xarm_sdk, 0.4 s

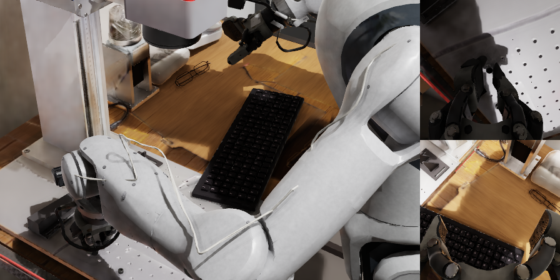R 354 -340 189, 79 23 -57, 29 -96 2, 121. L 482 156 41, 22 -26 -94, -77 -64 0, 8. Camera 80 934 921, 19 -77 -61, -97 -24 0
right.set_servo_cartesian([353.7, -340.5, 188.6, 178.2, -55.0, 18.2])
right.set_gripper_position(850)
left.set_servo_cartesian([482.0, 155.7, 40.8, -179.8, -19.7, -50.1])
left.set_gripper_position(56)

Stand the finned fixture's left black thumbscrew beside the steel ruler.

left.set_servo_cartesian([482.5, 156.4, 38.7, -180.0, -19.5, -50.0])
left.set_gripper_position(0)
